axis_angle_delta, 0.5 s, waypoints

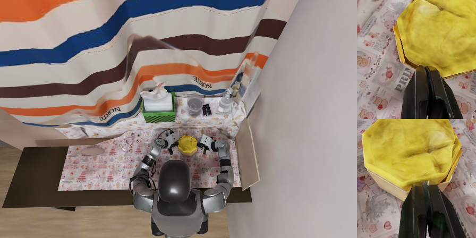R 344 -109 53, 26 77 -59, 95 -32 -1, 0. L 349 11 54, 30 -66 -69, -91 -43 1, 0. Camera -96 -8 1186, 48 1 -88, 2 -100 -1

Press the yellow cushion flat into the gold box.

right position: -0.5 -4.0 3.8; rotation: 0.66 -0.33 -0.67 1.5; gripper: 4.0
left position: -1.5 3.0 3.2; rotation: -0.79 -0.26 -0.56 1.2; gripper: 4.0
